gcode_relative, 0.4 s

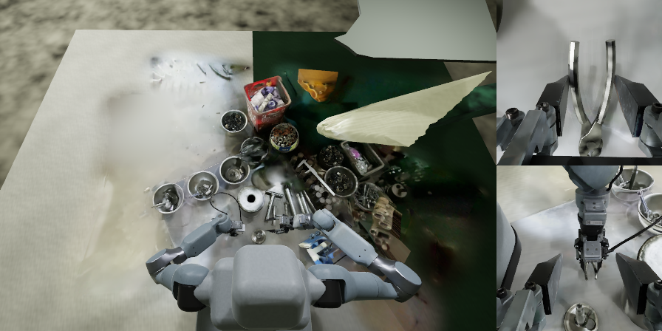R 259 -68 352, 1 85 -53, 100 0 1, 50. L 277 94 44, 0 -25 -97, -100 1 -1, 39. Camera 60 46 1557, 41 -1 -91, -1 -100 1

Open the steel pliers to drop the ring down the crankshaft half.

T1 G91 G1 X0.0 Y0.0 Z0.0 A0.0 B0.0 C0.0 S50.3
T2 G91 G1 X0.2 Y-3.6 Z-22.7 A0.0 B0.0 C0.0 S0.0
